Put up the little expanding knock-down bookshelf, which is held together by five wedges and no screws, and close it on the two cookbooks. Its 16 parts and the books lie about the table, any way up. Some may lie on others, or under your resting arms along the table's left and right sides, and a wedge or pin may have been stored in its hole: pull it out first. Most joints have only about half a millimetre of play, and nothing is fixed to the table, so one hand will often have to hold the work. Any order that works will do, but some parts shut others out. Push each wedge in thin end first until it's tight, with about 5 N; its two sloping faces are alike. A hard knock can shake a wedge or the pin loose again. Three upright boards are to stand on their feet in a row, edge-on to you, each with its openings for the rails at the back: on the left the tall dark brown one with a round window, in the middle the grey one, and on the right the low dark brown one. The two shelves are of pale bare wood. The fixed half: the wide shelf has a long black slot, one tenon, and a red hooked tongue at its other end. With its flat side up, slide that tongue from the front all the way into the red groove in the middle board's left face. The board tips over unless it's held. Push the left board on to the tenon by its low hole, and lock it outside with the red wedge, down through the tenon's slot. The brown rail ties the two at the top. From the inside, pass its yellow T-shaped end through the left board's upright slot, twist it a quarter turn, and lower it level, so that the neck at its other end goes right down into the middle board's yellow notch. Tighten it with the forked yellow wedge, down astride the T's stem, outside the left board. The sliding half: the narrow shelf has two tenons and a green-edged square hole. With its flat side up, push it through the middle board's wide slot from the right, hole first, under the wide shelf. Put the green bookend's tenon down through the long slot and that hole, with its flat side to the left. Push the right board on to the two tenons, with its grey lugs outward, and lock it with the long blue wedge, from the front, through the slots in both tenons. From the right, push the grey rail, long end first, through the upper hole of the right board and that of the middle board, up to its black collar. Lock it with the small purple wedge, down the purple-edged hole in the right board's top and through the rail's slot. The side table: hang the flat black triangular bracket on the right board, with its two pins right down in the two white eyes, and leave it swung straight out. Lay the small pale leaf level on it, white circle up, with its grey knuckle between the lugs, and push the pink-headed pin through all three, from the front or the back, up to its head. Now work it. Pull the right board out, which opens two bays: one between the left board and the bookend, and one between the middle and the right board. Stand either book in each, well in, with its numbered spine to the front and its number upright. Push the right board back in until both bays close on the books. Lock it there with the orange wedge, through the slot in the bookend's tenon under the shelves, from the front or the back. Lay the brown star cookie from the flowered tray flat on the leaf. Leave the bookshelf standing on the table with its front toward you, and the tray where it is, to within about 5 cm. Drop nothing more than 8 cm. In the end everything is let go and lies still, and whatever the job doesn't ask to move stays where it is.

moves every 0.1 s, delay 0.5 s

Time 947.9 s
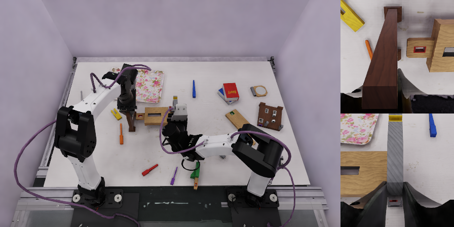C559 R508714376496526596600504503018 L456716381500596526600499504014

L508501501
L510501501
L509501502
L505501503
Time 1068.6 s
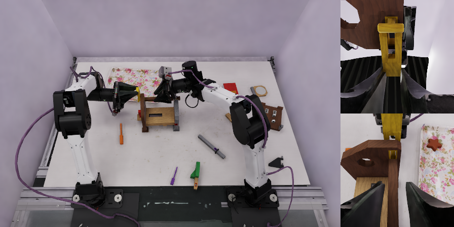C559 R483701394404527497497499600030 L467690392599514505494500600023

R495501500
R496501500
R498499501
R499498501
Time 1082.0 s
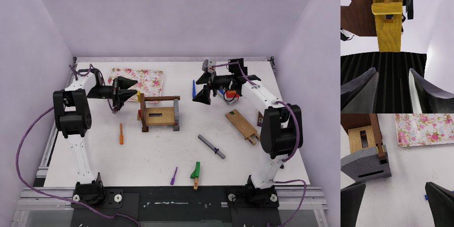C559 R529695398408534520522501598085 L467686393599511506494502600047

R538497473501506504500
R537496472501506504500
R535497471501506505500
R534498469501507506500
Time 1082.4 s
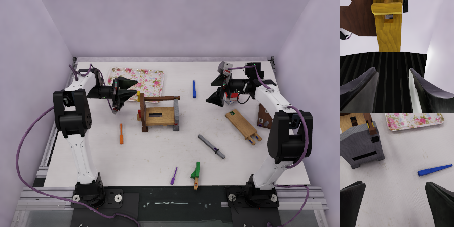C559 R546697396412535531533501594085 L467686393599511506494502600047

R533500468502508506500
R532500467502508506500
R530499467504508506500
R529500466505509506500
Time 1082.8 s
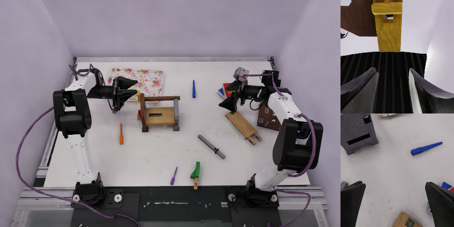C559 R559697392415535540543499590085 L467686393599511506494502600047

R527503465505509506500
R525506465506511505500
R524507467507512504500
R521509469507511504500
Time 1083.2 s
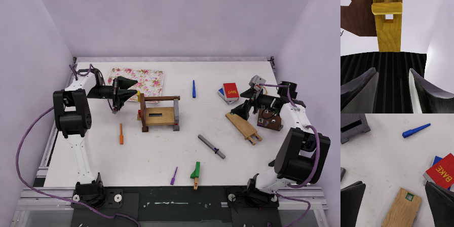C559 R573699386421533552555499584085 L467686393599511506494502600047

R520513474507512502500
R520518478506512500500
R514520481505510500500
R509522486502509500500
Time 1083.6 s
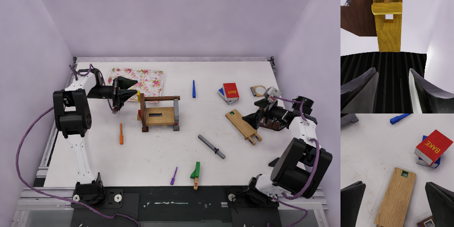C559 R585702377430531565567497574085 L467686393599511506494502600047

R505522491501507500500
R502524493499506501500
R503518495498505502500
R502515497497504502500
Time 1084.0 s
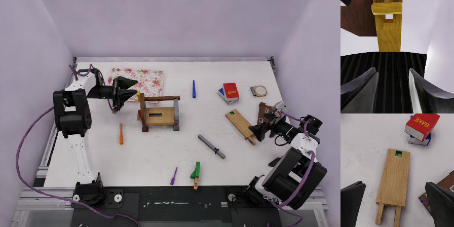C559 R593709368442529576579495562085 L467686393599511506494502600047

R500515498496504503500
R497518496495503504500
R495518496494503504500
R495515497495502504500
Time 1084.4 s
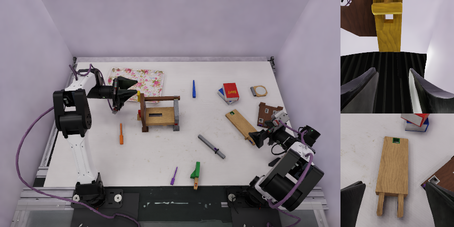C559 R595716365448529580583493556085 L467686393599511506494502600047

R494514497495502504500
R494514497495502504500
R492514496495501505500
R493511497496501504500
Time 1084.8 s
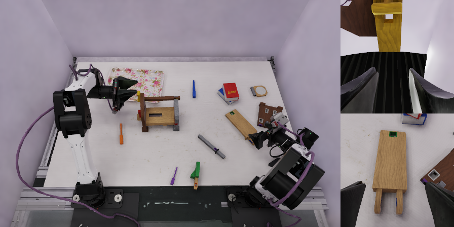C559 R597720365451532581584494553085 L467686393599511506494502600047

R493508497497501504500
R493506497497500504500
R493505497498500504500
R493504496498500504500
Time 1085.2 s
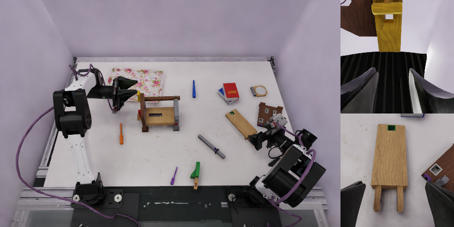C559 R597722365453534582586495552085 L467686393599511506494502600047

R493504496498500504500
R493503497498500504500
R495501498499500503500
R498500499
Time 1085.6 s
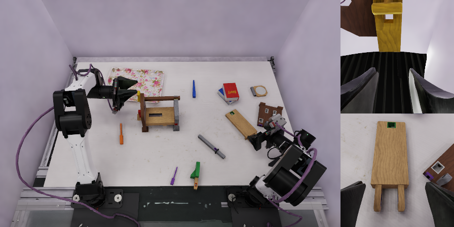C559 R597724365453534581586496551085 L467686393599511506494502600047

hold
hold
hold
R500501512503501498495
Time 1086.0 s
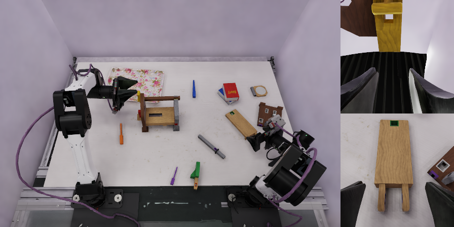C559 R596725364453535581586499551085 L467686393599511506494502600047

R500503522504502497495
R501504525505503497500
R502507522502503497500
R504506516502504497500
R501507512501503498500
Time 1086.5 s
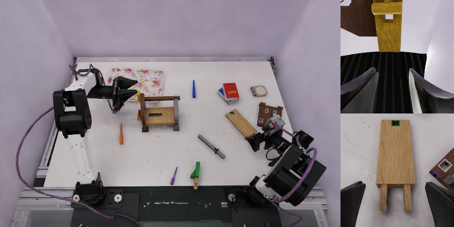C559 R595725364453534581586500550084 L467686393599511506494502600047

R499508509499502499500
R500506507
R502505507
R502505507500501498500
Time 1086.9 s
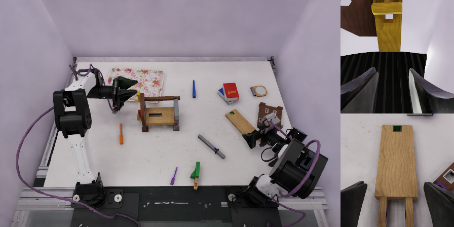C559 R592728369451533581586500552081 L467686393599511506494502600047

R500508506
R499509505499501499500
R500507505
R502504505
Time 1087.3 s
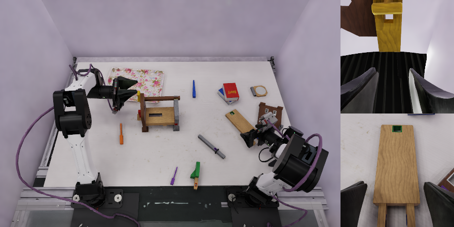C559 R591730371451533581586501552081 L467686393599511506494502600047

R504502504
R504501503
R504502502
R504502502
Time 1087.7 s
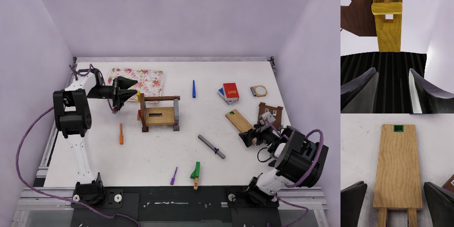C559 R589732371450534580585502552081 L467686393599511506494502600047

R503502502
R502501501
hold
hold
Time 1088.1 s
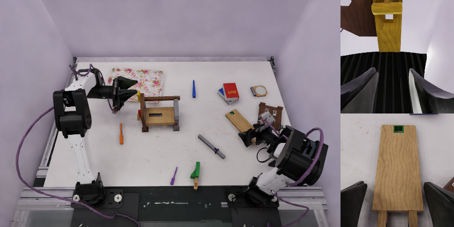C559 R589732372451533580585501552081 L467686393599511506494502600047

hold
R500499501500500500460
R500499500500500500460
R500499501500499500460
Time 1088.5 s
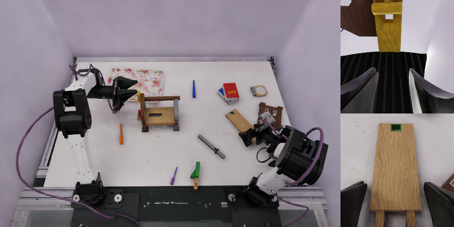C559 R590733372452534581586500551081 L467686393599511506494502600047

R500499500500499500460
R500499500500499500460
R500499500500499500460
hold
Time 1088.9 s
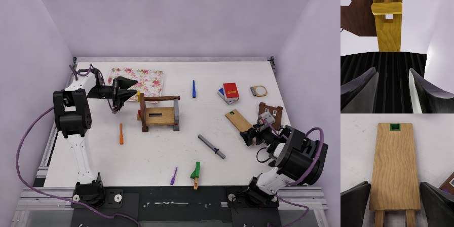C559 R590733372453535581586500551067 L467686393599511506494502600047

hold
hold
hold
hold
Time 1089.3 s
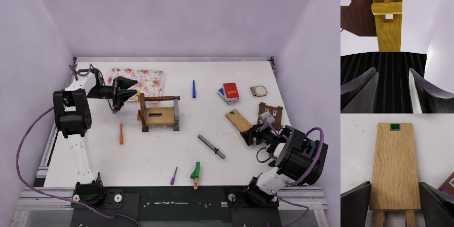C559 R590733372453535581586500551064 L467686393599511506494502600047

hold
hold
hold
R496496497498499502490 L505497497502503504489
R493493494496499503490 L511493495503506507489
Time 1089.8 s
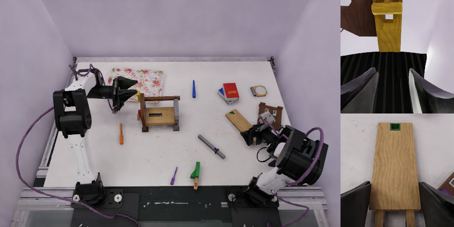C559 R590733373452535581586500551064 L467686393599511506494502600047

R491490491494498504490 L516491492505508511492
R492488491494498503490 L520492490505510513500
R488480495496492501490 L525492485509512515500
R483474498498487499490 L526487483513513517500
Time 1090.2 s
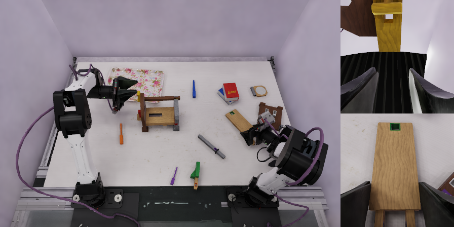C559 R590733372452535580586500551064 L467686393599511506494502600046

R480472501500483499490 L524487481516512517500
R478474502500481499490 L522487479517512517500
R478480500499480501490 L519487478518511516500
R477483500499480501490 L516486480519510515500
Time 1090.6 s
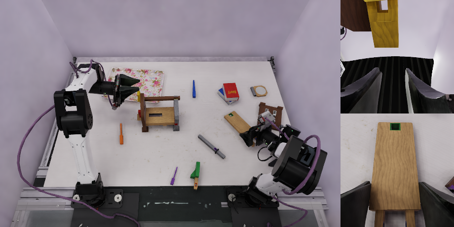C559 R588731369450539578586507551064 L470683393598518501500497600037

R478485501499480503490 L514488480519510514500
R477487501499480504490 L512489481519510514500
R479486503500480505490 L511490482519509514500
R479486504501480505490 L510491483520509514500
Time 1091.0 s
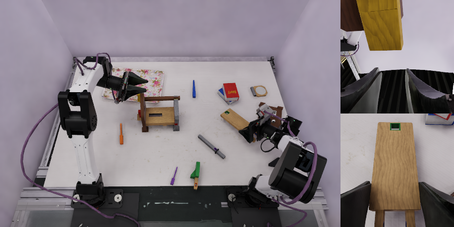C559 R584722371441541569578506563064 L478680390594532492513487598037

R480486506502480507490 L508491482520509514500
R480486507502480508490 L507491484521509514500
R480487510503481509490 L506492485522508513500
R480488511503481510490 L505492486522508513500
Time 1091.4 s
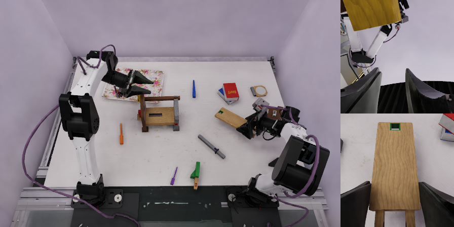C559 R579718372430543556565508575064 L483678386589544489523476594037

R479490513504482512490 L504492487522508513500
R479492515503483513490 L504493490523507513500
R478496517503484514490 L503493492524507513500
R476499518503485514490 L502493493524507513500
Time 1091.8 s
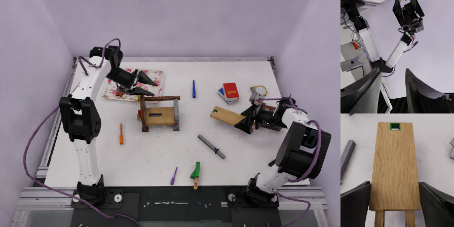C559 R575715375419541542550510586064 L486676382583555489534467588037

R470505517503485513490 L501492495525506512500
R465511516503485512490 L500492497525506511500
R469509511502489510490 L499492500521504509500
R467511507504490507490 L498493501520504508500
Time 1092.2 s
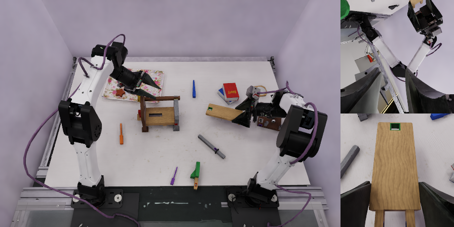C559 R571714381411536527533511594064 L488675378575565491544461581037

R466513504506490504490 L498494502519504508500
R465514505508490502490 L499494502520504508500
R467515505509491501490 L500490501523504508500
R470514504510492501490 L499488501525504509500
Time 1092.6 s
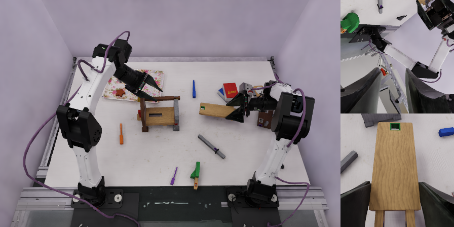C559 R563718387405528512515510598064 L490674375568573497552454572037

R472508501506496501490 L498488502526504510500
R471506497502498502490 L497491503526503511500
R480503496 L496494505525502511500
R488495501500502503490 L495495506525502511500
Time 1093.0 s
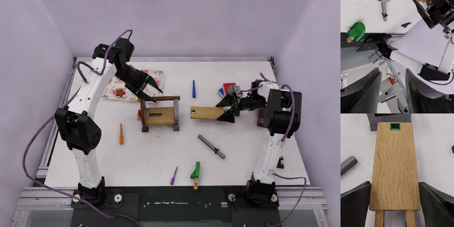C559 R553722387404527501502506600064 L490674374563578502557451566037

R495489504502503503490 L495492508525501511500
R498490502501503503490 L495490509526501510500
R499491500500502503490 L495489510527500510500
R499491500500502503490 L493489511527499509500
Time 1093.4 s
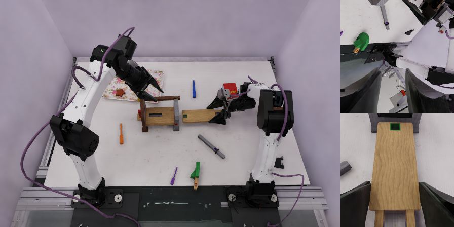C559 R544727386404528495495501600064 L490670372557581514563445554037

R499492499499501503490 L493487512528498509500
R499493499500501503490 L492485514528498509500
R499495500 L493484514528497508500
R500498500 L492484515528497508500
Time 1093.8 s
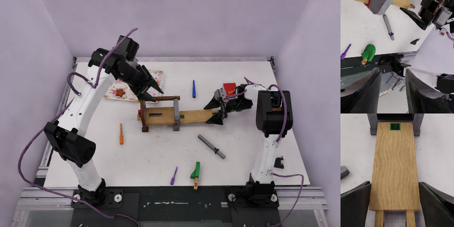C559 R541727387404529495495499600064 L490668371551582527569443544037

L491485515528496508500
L490484515528495508500
L489484516529494508500
L488485516529493508500
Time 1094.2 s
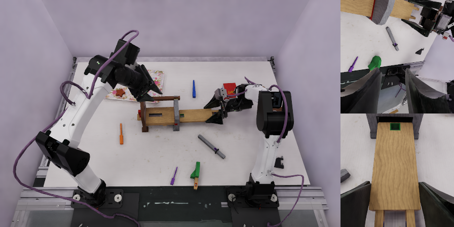C559 R541726387404527496496499600064 L488665371545580541574441533037

L486489516529493508500
L485492515528492509500
L484500515527492511500
L483506515526492513500
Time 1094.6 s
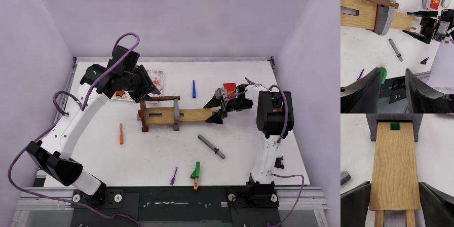C559 R541725387403526496496499600064 L487664370539574555577441524037

L483517515522494515500
L482524514519495516500
L484521515516495515500
L486523513513497515500
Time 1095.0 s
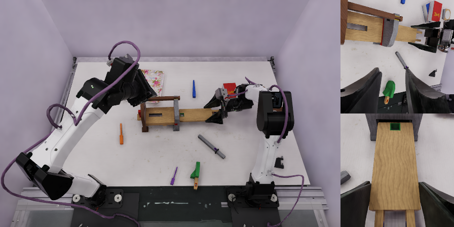C559 R541725387403526496496499600064 L483665369530565570582445515037

L488524512511498515500
L487529510509499516500
L489521509508499513500
L490522510506500514500
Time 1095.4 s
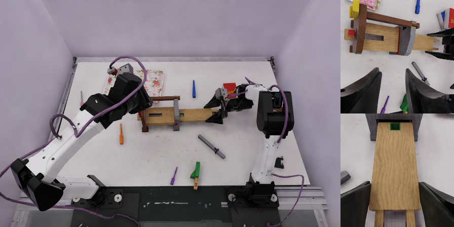C559 R541725387403526496496499600064 L479675368521562575589456512037

L491523511505500514500
L492528510503501515500
L492531510501501515500
L494525510502501513500
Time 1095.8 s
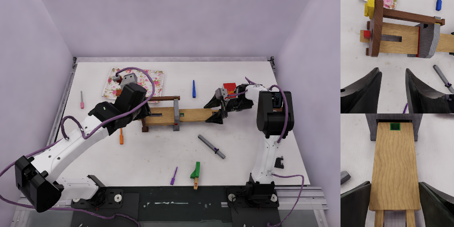C559 R541725387403526496496499600064 L476686368512564576595470510037

L495519511503500510500
L495513510504499508500
L495511511504499507500
L495509511505499507500
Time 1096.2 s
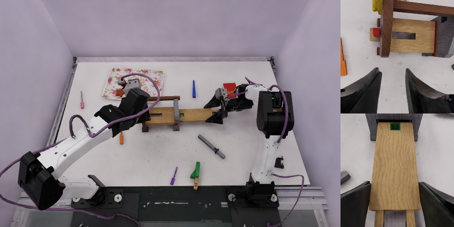C559 R541725387403526496496499600064 L474695368507568573598482508037

L496509512504499507500
L496510511504500507500
L496509512504499507500
L496508512505499507500
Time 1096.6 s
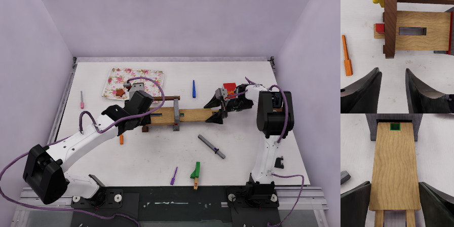C559 R541725387403526496496499600064 L473701368503571570599490506037

L496504511505499505500
L496501511506499504500
L496498510507499503500
L497498510507498503500
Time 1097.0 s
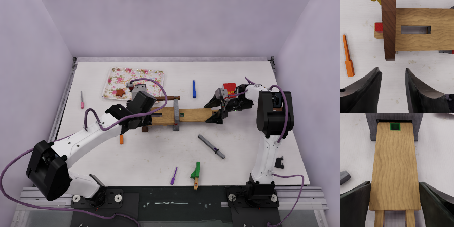C559 R541725387403526496496499600064 L473704369501573568600494505037

L497498510507498503500
L496498510507498503500
L496499509506498502500
L497500506504498502500
